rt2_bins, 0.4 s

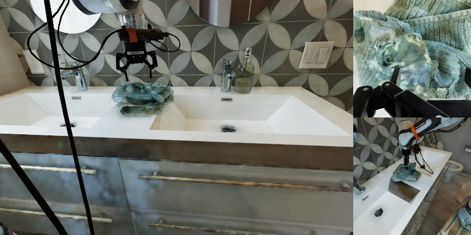R 573 104 100, -2 -1 -100, -69 72 1, 84. Camera 13 -294 264, 82 36 -44, 38 -92 -3

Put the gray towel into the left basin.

0 126 127 106 128 128 128 0
